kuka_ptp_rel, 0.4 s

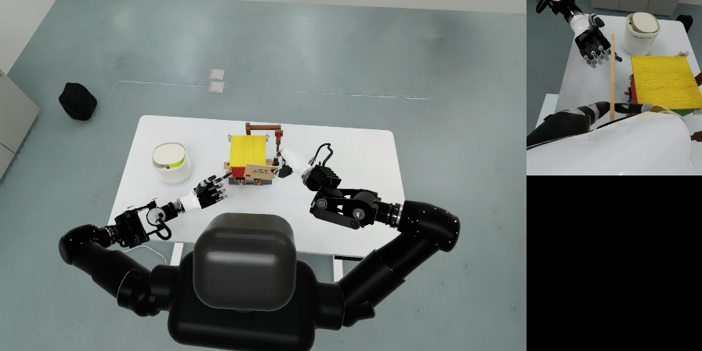R joints 122 -47 -13 121 -20 -16 -41, 391 -52 257, 7 76 -65, 100 -2 8, 2, tips -24 141 197, -32 164 213, -39 127 163, -60 130 156, -82 134 150. L joints -38 52 -13 -95 -40 -28 -1, 389 119 195, 43 -54 72, 52 -50 -69, 76, tips 27 99 189, 26 205 194, 37 127 148, 58 132 141, 79 136 135. Camera -81 -48 1099, 47 2 -88, 4 -100 -1

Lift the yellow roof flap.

R: PTP_REL {A1 5.23, A2 2.79, A3 -3.92, A4 0.80, A5 -1.34, A6 -3.08, A7 -0.56}
R: GRIP(0.0)
L: PTP_REL {A1 0.37, A2 -0.60, A3 -0.05, A4 -1.05, A5 -1.52, A6 1.26, A7 -1.00}
L: GRIP(80.4)
